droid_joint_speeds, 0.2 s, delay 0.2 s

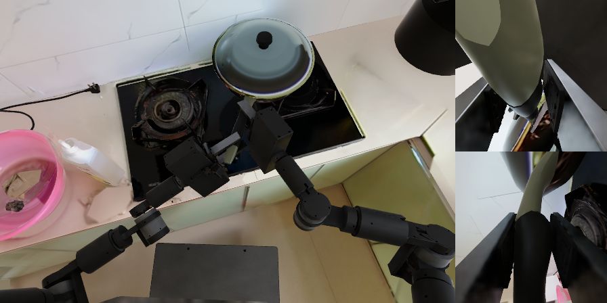R joints 142 -66 6 104 -27 -48 4, 521 -93 228, 85 51 -13, -19 6 -98, 24. L joints -89 -101 146 -90 23 -12 47, 418 -81 248, 49 -81 32, -23 -48 -85, 24. Camera 159 -76 832, 37 3 -93, 3 -100 -2

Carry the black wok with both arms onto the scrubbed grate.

[-0.01, -0.03, -0.03, -0.01, -0.04, 0.09, 0.00, 1.00, 0.22, 0.03, 0.01, -0.25, 0.12, 0.12, 0.09, 1.00]
